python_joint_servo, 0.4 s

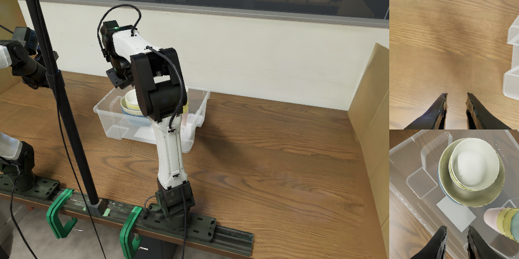R joints 45 98 95 -57 10 -10, 328 28 245, 47 22 -85, 72 -66 23, 20. L joints 9 61 56 -45 1 0, 292 302 225, 62 11 -77, 17 -99 0, 20. Camera -438 -412 728, 76 21 -62, 27 -96 1
right.servo_j([0.786, 1.709, 1.664, -0.991, 0.180, -0.180])
right.gripper.move(0.020)
left.servo_j([0.157, 1.066, 0.986, -0.793, 0.016, 0.003])
left.gripper.move(0.020)

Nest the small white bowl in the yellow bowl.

right.servo_j([0.781, 1.665, 1.634, -0.997, 0.187, -0.157])
right.gripper.move(0.021)
left.gripper.move(0.021)
